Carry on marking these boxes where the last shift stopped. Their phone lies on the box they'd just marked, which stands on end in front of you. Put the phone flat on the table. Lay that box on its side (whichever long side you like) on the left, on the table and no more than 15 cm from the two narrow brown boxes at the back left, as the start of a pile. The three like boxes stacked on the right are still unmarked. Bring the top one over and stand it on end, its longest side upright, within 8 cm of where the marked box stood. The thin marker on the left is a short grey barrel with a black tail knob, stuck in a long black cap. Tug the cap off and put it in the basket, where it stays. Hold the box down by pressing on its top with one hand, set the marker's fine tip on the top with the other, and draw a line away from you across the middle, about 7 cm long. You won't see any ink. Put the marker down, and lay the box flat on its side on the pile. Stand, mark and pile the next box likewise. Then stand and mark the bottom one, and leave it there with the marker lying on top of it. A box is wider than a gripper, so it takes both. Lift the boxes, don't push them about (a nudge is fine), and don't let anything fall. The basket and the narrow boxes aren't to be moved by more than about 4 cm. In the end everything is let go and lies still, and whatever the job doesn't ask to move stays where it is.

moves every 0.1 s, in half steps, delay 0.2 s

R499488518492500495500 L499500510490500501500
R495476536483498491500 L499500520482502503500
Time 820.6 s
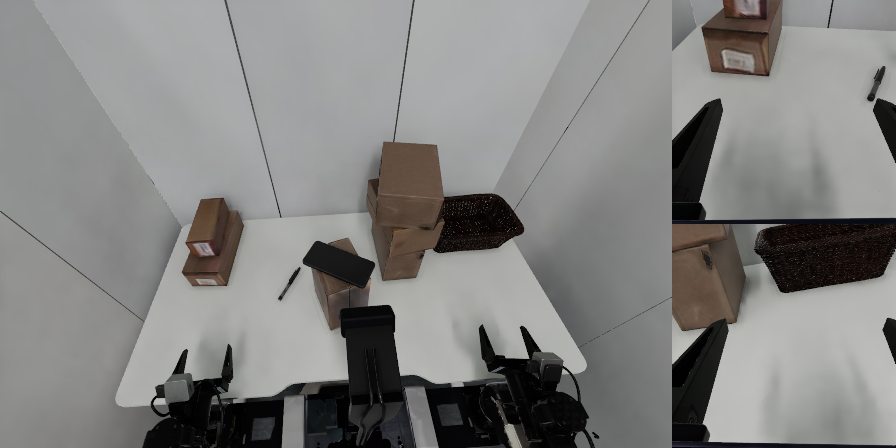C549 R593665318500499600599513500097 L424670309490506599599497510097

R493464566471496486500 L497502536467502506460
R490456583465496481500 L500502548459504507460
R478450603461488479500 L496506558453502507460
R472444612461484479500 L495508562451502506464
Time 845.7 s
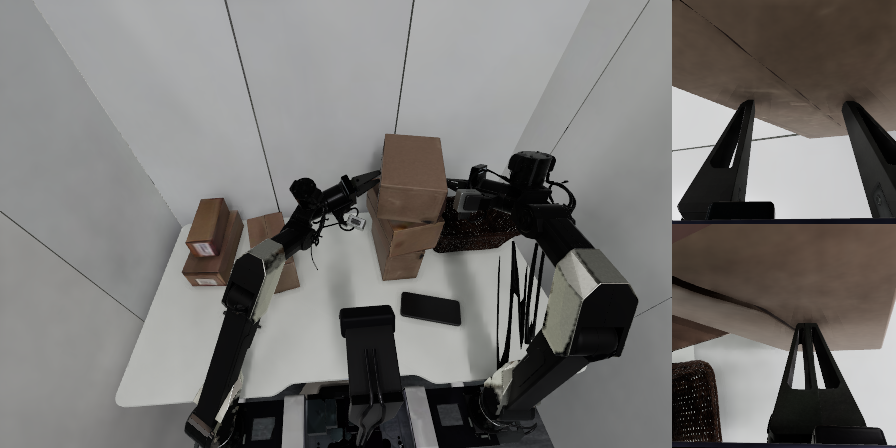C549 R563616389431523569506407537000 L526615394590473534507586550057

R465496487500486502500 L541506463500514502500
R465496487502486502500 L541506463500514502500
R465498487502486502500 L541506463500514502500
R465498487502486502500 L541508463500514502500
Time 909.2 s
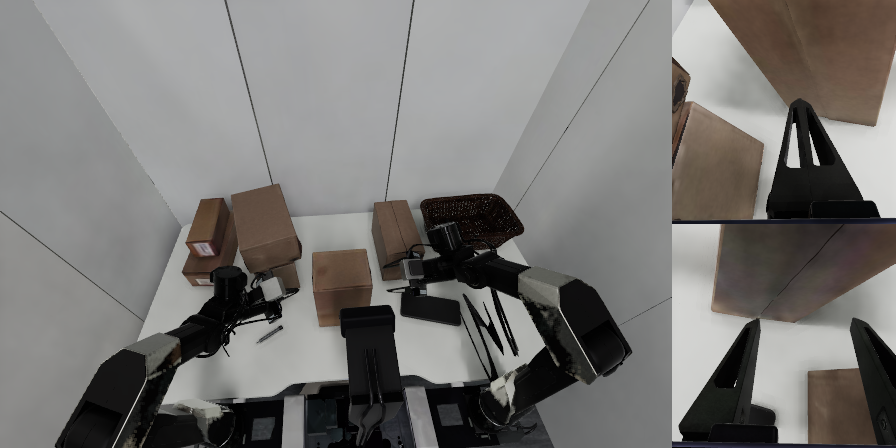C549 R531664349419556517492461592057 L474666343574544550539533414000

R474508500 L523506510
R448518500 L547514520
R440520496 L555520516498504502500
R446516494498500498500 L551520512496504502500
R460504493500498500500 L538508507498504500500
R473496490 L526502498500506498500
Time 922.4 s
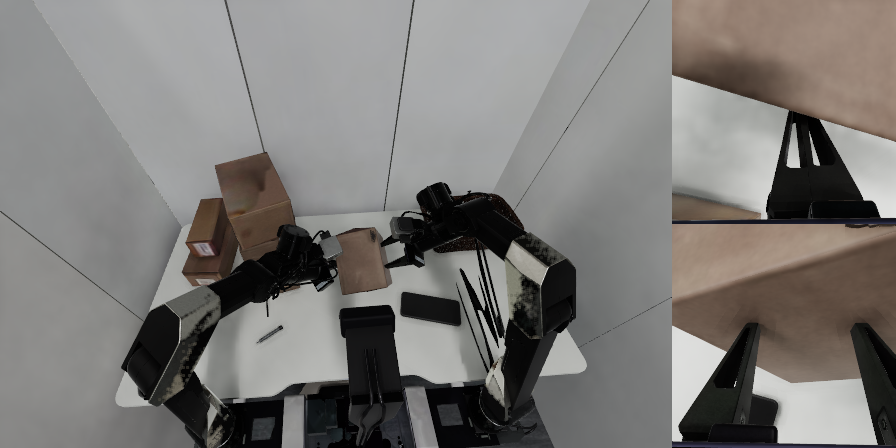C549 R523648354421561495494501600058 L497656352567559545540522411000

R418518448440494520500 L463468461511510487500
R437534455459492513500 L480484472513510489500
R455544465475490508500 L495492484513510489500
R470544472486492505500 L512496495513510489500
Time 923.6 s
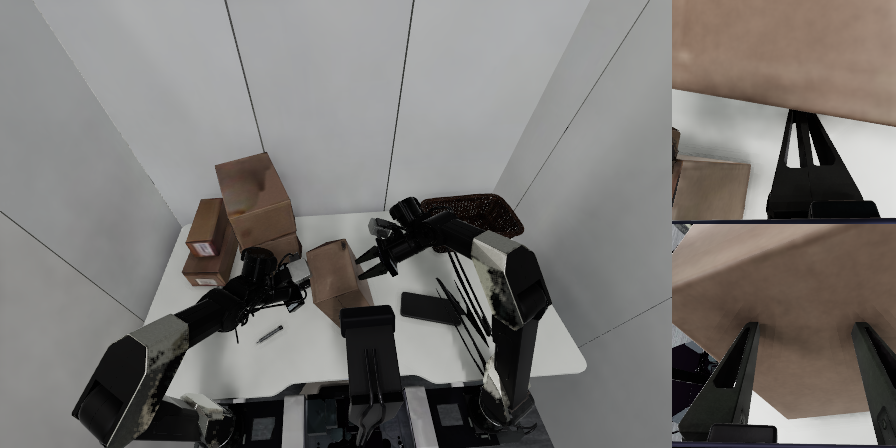C549 R511654350413545479493531595058 L485662346569556546540524411000

R482530473490490495500 L525486494504510494500
R482530473488490495500 L524486496504510494500
R484530473488490495500 L525486494504510494500
R488530473490490499500 L528484496504510496500
R492530475490490503500 L530484496504508500500
R501532480489492507500 L540482499502508504500
R509532483489494509500 L546482499501510508500
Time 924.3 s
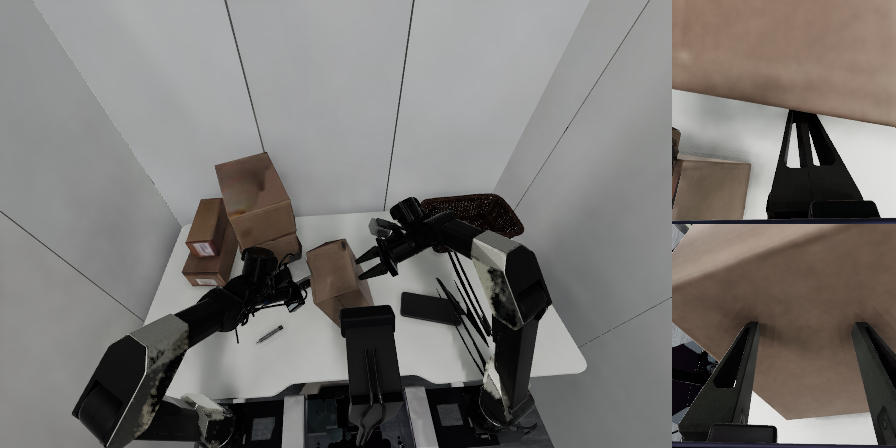C549 R512655350412542478491531595058 L486662346566559546540525412000

R517532485489494513500 L552482502501510512500
R523532488489494517500 L554484502499508514500
R523532492489496519500 L556486504499508514500
R523530494491496517500 L554488504499508514500
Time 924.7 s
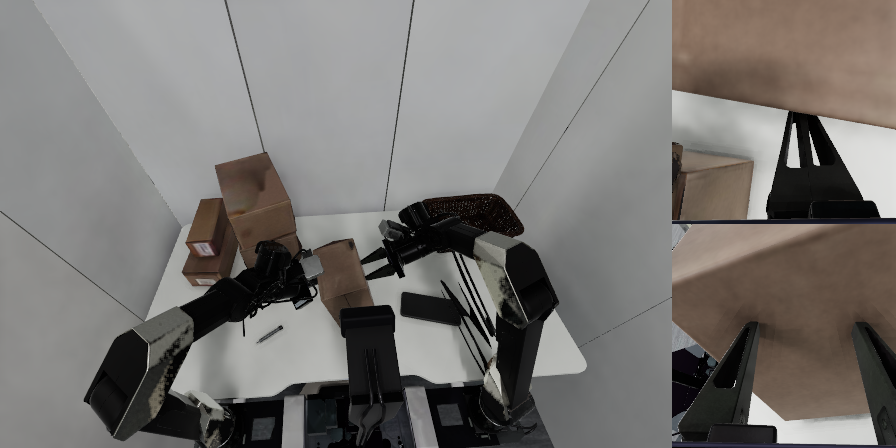C549 R517657351408532477488531594058 L490661347559567545537527411000

R518526495493496516500 L550490504499508512500
R514522495493496516500 L546494505499508510500
R508516495495498512500 L540492505500506506500
R504512494495498508500 L534492503500506502500
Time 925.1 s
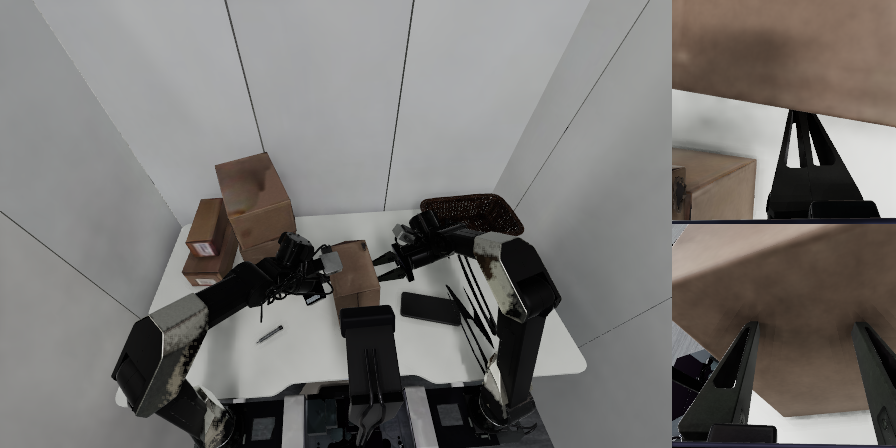C549 R522660351405521476484533593058 L495661347550575543533529410000

R498508494 L528492502502506498500
R495504492 L524492500502506496500
R493504491 L522492500502506494500
R493504491 L522492500502506494500
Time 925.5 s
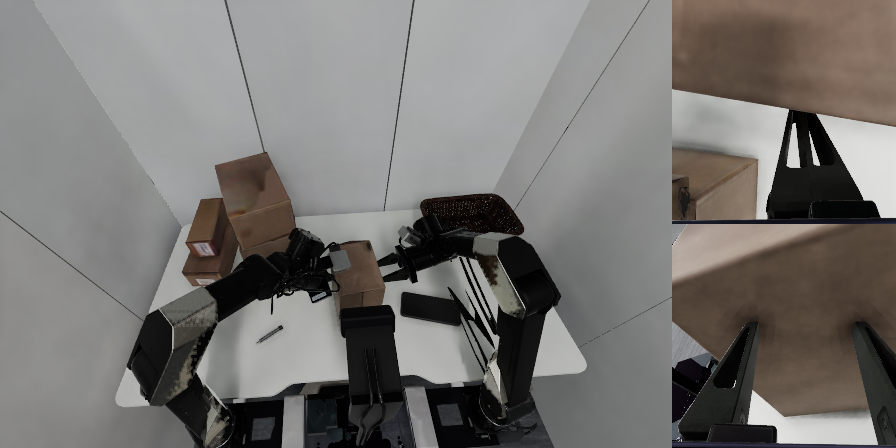C549 R524661352404517477483533593058 L497660348548577542532529410000

R493504491 L522492500502506494500
R493504491 L522492500502506494500
R493504491 L522492500502506494500
R493504491 L522492500502506494500
R504500496 L504496498502504496500
R514496501500500502500 L488498497500500500500
R514496505 L473492492
R516498505 L463486487
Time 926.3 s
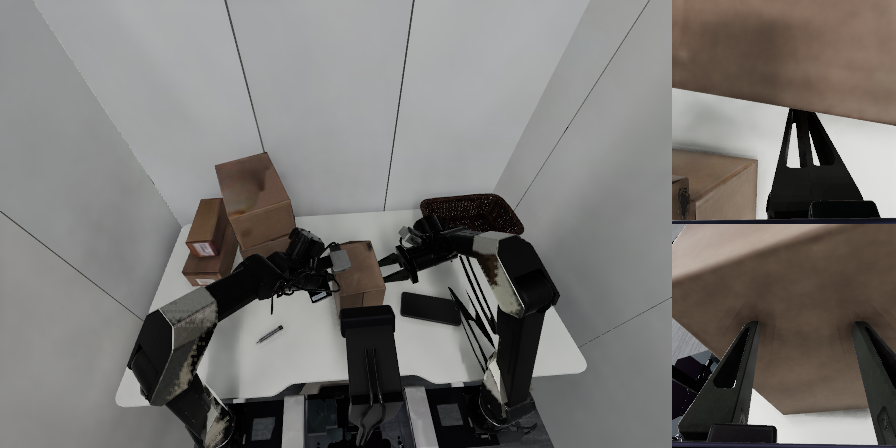C549 R524661351405517476482533593058 L497660348548577541531529410000

R521498508 L451492482498496504500
R527498510498502498500 L445504480494494506500
R531484510501506490460 L428536473483488511528
R533466509505508482460 L416558466475482514528
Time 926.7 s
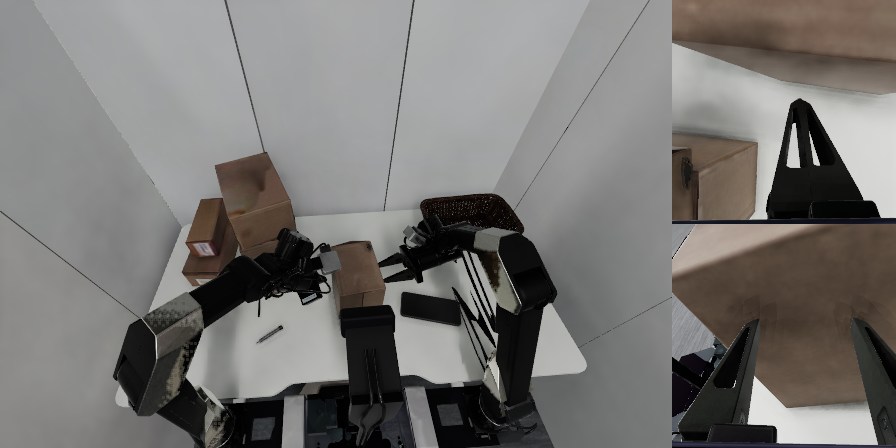C549 R529660352405519476483534593051 L487660344545580540533526409004

R522444506514518477460 L411570461471480516519
R510430505518526473475 L411570461471480516500
R494422496528532470490 L411570461471480518500
R481426493526536468500 L413572461471480518500
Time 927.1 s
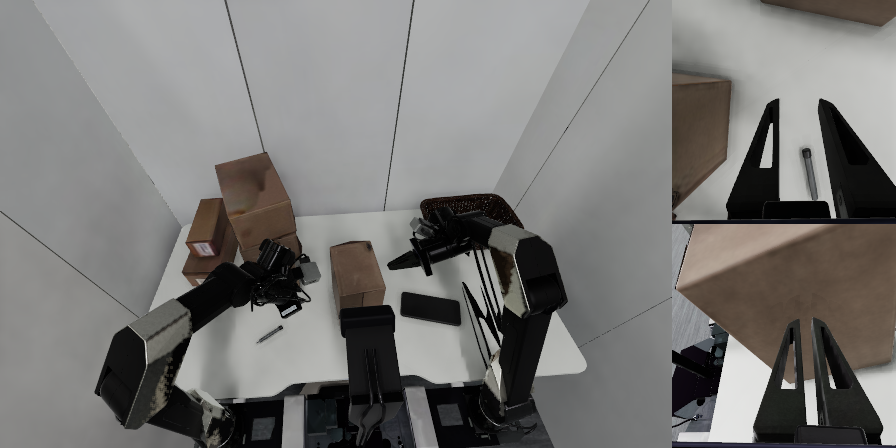C549 R533653354407535489500531595000 L472672338533590530542514410027

R465438485526534472500 L420572464473480516500
R457450483524534472500 L424572464473480516500
R455468481520528477500 L450560474481488511500
R455476481517520483500 L473550486490494505500
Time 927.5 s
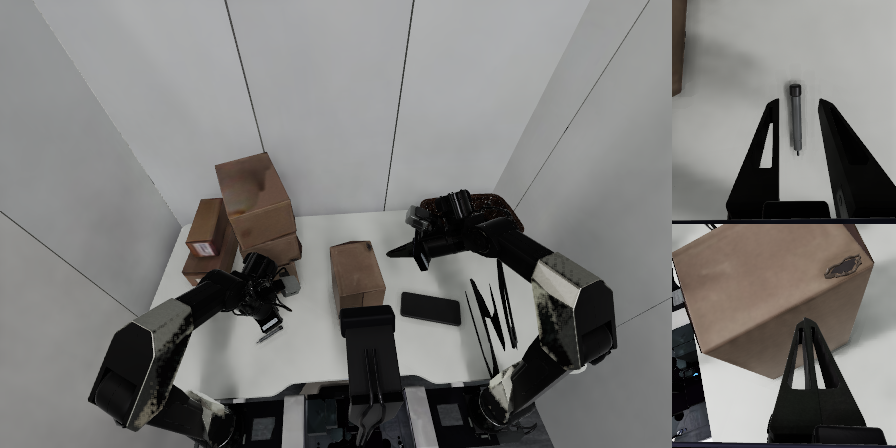C549 R528642353420557522535513593000 L457685331520597516553503415027

R465486485513514489500 L488542493
R473490488509510493500 L494540496
R486496493504504496500 L496526496
R492498495 L496512496
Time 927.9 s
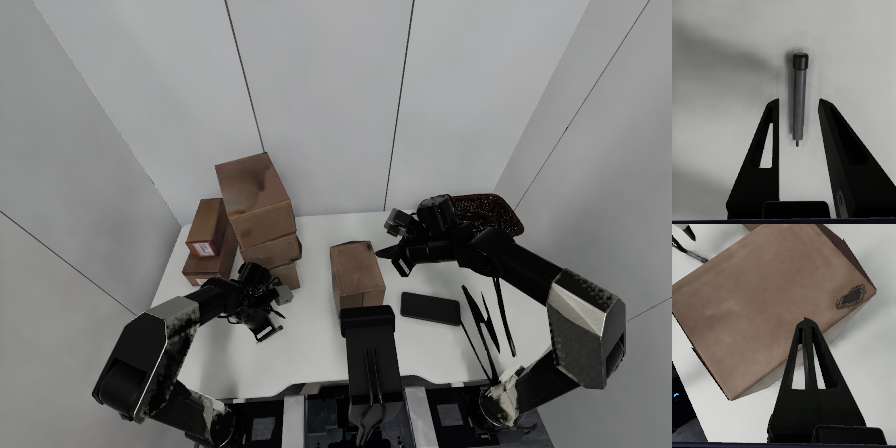C549 R522639351431561537548501588000 L453693329518598513556501417027

hold
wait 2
L496518496
L495532490500498502500
L493534487
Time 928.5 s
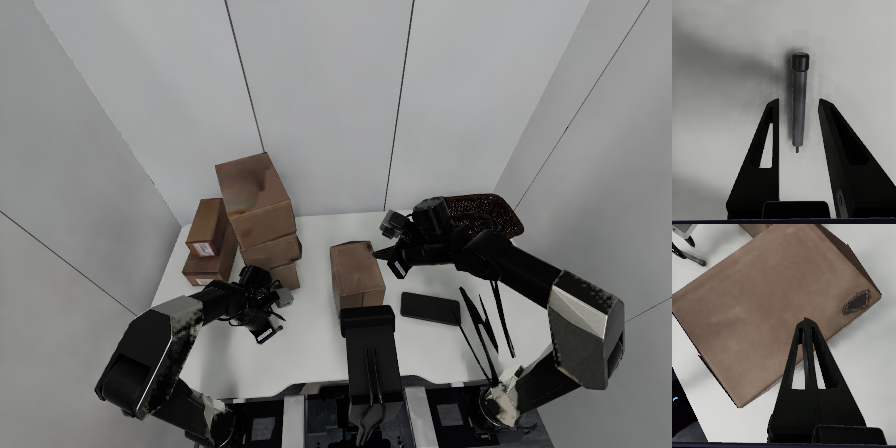C549 R521639350430561537547500588000 L453696329518598513556501417027

L497528492
L498516496498500500473
L498508496498500500473
L500502498500500500486
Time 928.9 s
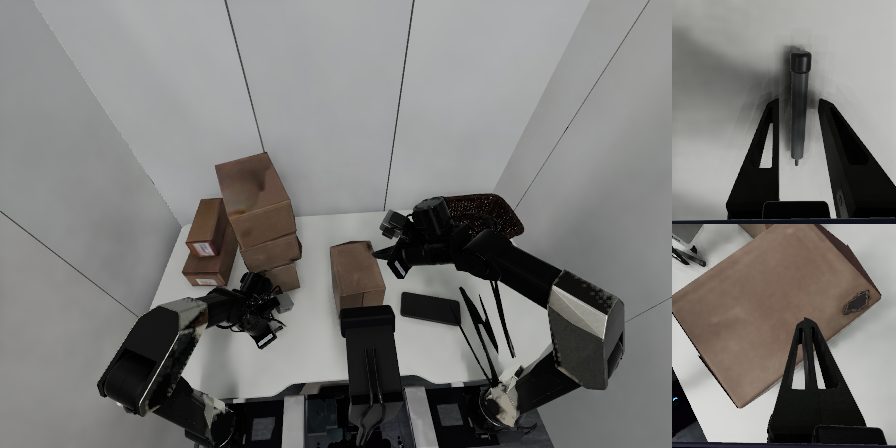C549 R521639350430561537547500588000 L452700327517598512556500417013

L500502500500500500492
L500502500500500500492
L500502500500500502492
R494508500 L502480500500500500492
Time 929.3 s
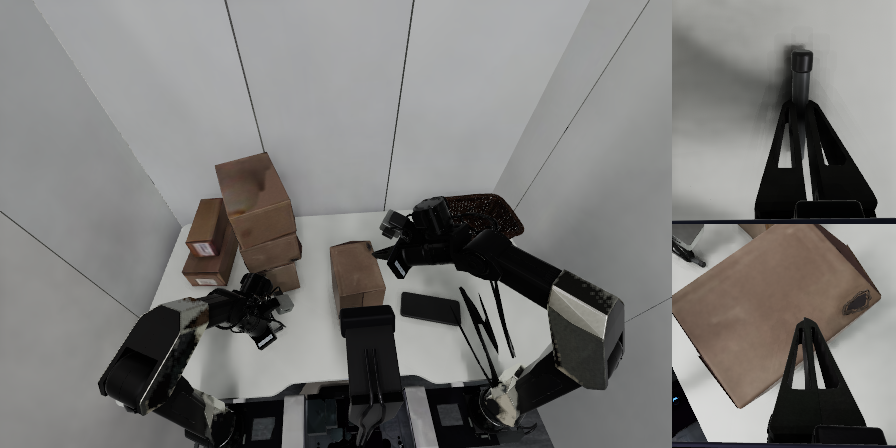C549 R521639350430561537547500588000 L452700328517598512556501417008

R490518497 L504456500500500498492
R488522495 L537416513514502477492
R490522495 L566386523525504458492
R492516497 L583372522532508448492
R496514498 L587368519532510446492
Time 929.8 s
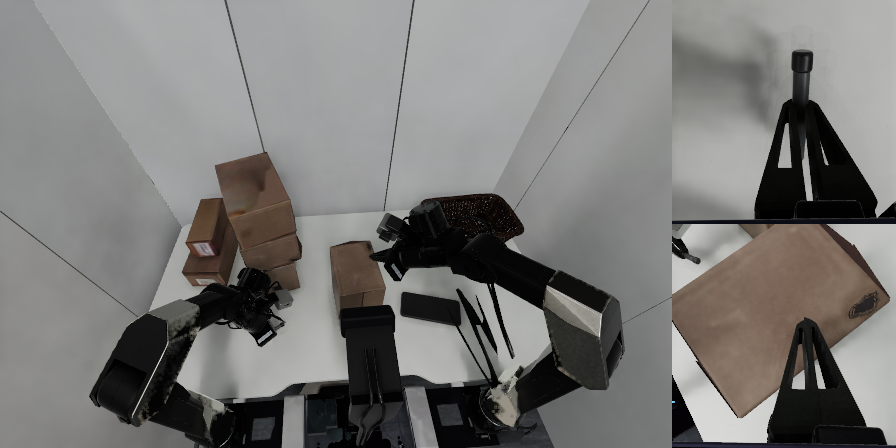C549 R519642350430561538547500588000 L461685329535592518554496416008

R498512498 L589368517532512446492
R498512498 L587368519534512446492
R500512498 L585368518532512444492
R500512500 L583368514530514444492
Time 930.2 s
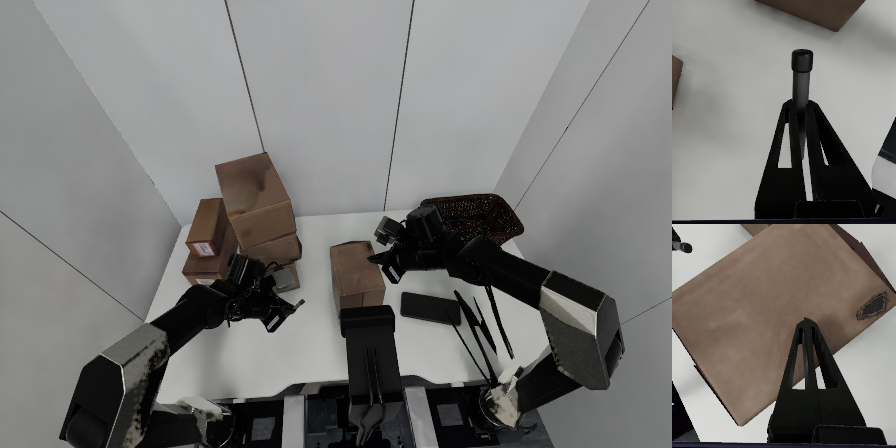C549 R518644350430561538547500588000 L476664332564571529547494412008

R500512500 L585374514528516446492
R500510500 L589380515528516448492
R504522496496502496500 L591414521526518454492
R506534494492502493500 L591448523521518461492
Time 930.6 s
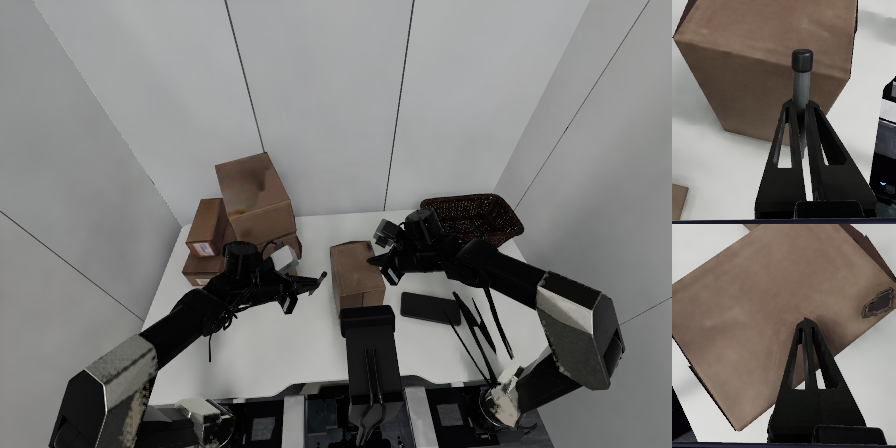C549 R518645350430561537547500588000 L493638336588534533537495407008

R507540492489500491500 L587492523512516469492
R509546491487500489500 L585510516510516473492
R509544491487500489500 L562532509505512482492
R509542491489500489500 L540546501501508490492
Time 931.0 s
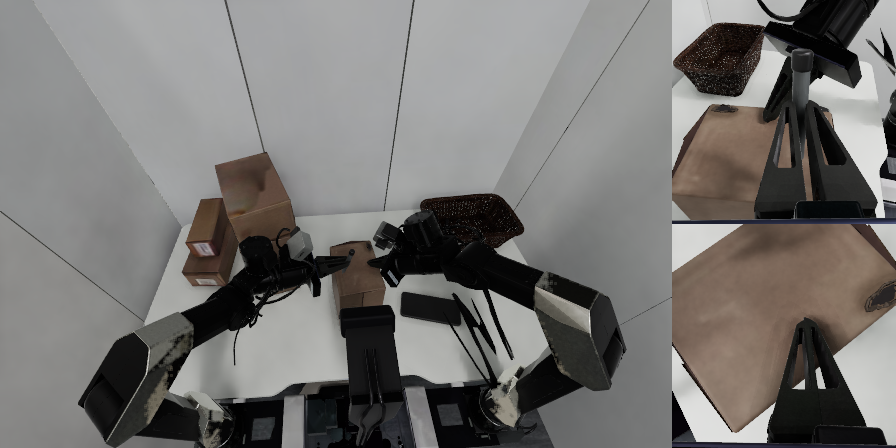C549 R518647350431562538548500588000 L511630340597503525525501403008

R509540491489500489500 L518544499498504496492
R509540489489500489500 L506534498
R509540489487500489500 L502528500498502502492
R509540489487500489500 L502524500496502504492
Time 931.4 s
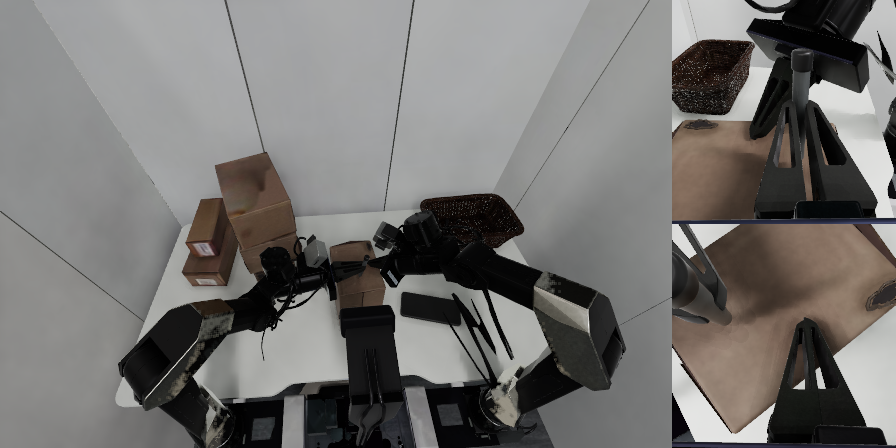C549 R518647350431562538548500588000 L515637341597500523523500403008

R509540489489500489500 L502516500
R509540489489500489500 L502514500
R509538489487500489500 L502512500
R509540489487500489500 L502514500
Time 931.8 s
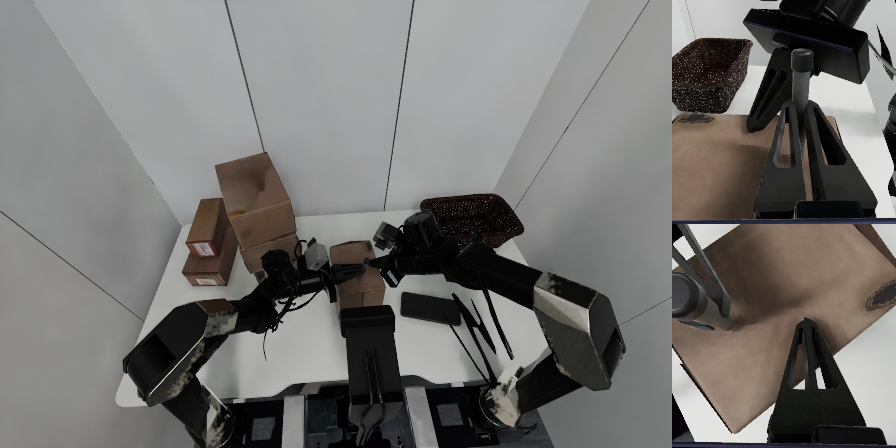C549 R518647350431561538548500588000 L515638340598500522522500402009

R509540489487500489500 L502514500
R509540489487500489500 L502514500
R509540491487500489500 L502512500
R509540491487500489500 L502512500
R509540489489500489500 L502512500
R509540489489500489500 L500510506
R509540489487500489500 L499508512
R509538489487500489500 L500508526
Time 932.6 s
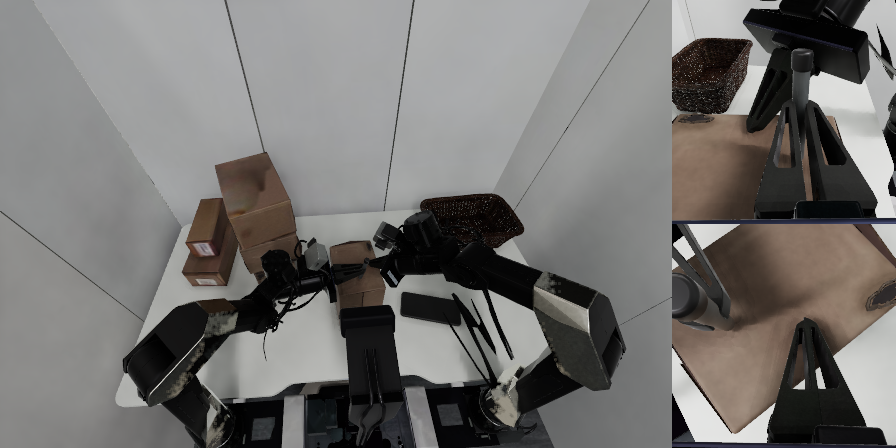C549 R518647350431561538548500588000 L515638340598500521521500402009

R509538489487500489500 L501508540
R509540489487500489500 L498510556
R509540489489500489500 L495510562498494502492
R509540489489500489500 L493508564496494502492
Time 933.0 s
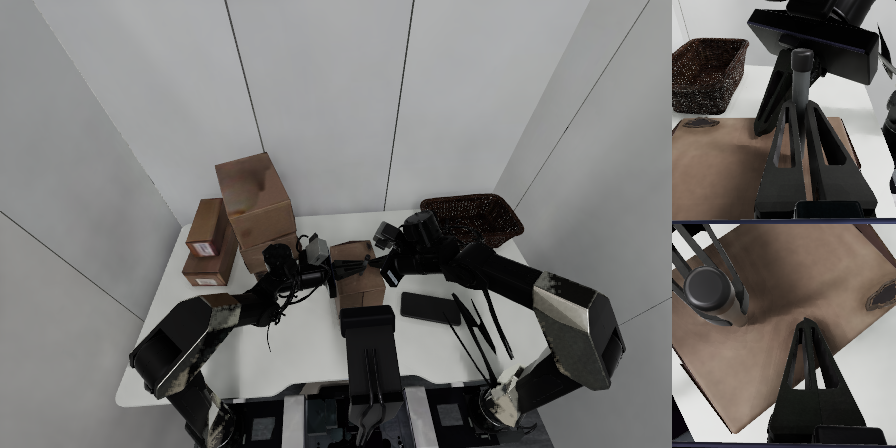C549 R518647350431562538548500588000 L516638345598500518518500402009

R509538487487500489500 L493508562496494502492
R509538487487500489500 L494508558498494500492
R509538487487500489500 L496508550
R509538487487500489500 L495508538
